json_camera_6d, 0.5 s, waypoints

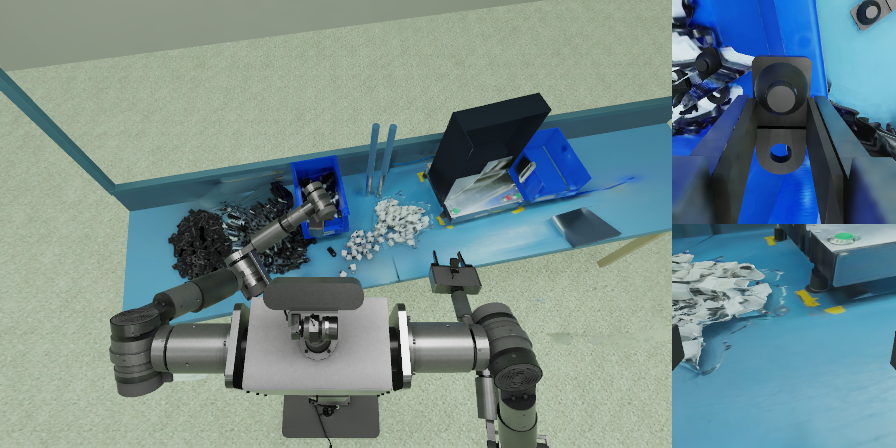R 394 110 1303, 2 -66 75, 100 4 1, 80. L -61 -4 1344, 1 32 95, -3 95 -32, 18. Camera 1332, -1 -45 -89
{"right": {"position": [0.394, 0.110, 1.303], "rotation": [0.034, -0.747, -0.664, 0.999, 0.036, 0.011], "gripper": 0.080}, "left": {"position": [-0.061, -0.004, 1.344], "rotation": [0.999, 0.027, -0.020, -0.032, 0.948, -0.318], "gripper": 0.018}}

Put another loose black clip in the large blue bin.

{"right": {"position": [0.394, 0.110, 1.303], "rotation": [0.033, -0.748, -0.663, 0.999, 0.035, 0.010], "gripper": 0.080}, "left": {"position": [-0.089, -0.100, 1.423], "rotation": [0.986, -0.155, 0.069, 0.168, 0.945, -0.282], "gripper": 0.000}}
